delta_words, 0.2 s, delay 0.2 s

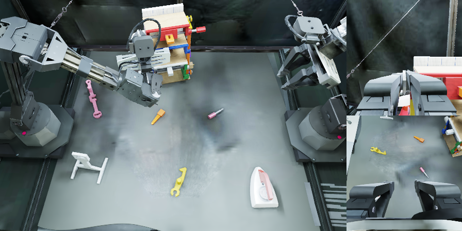R 266 495 417, -60 80 0, 2 1 100, 31. L -109 532 630, -20 -18 96, 98 0 20, 4. Camera 810, -1 84 54, 100 1 0

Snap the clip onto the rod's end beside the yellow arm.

R tipaway 0 open 1 L left 1 down 7 away 2 tipaway 1 close 4
